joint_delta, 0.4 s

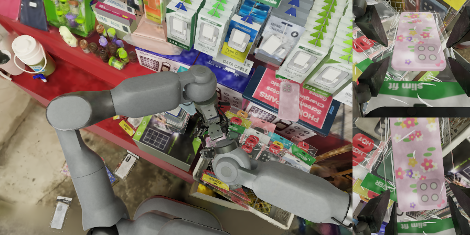R joints -103 -58 96 125 -5 34 -62, 374 -32 484, 39 6 -92, -55 81 -18, 88. L joints 119 62 -98 -93 -50 -8 73, 391 -17 491, -23 -36 -90, -55 81 -18, 82. Camera 137 60 1392, 31 9 -95, 29 -96 0

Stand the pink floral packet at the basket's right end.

R485493494495486493504501 L500500500500500500500458
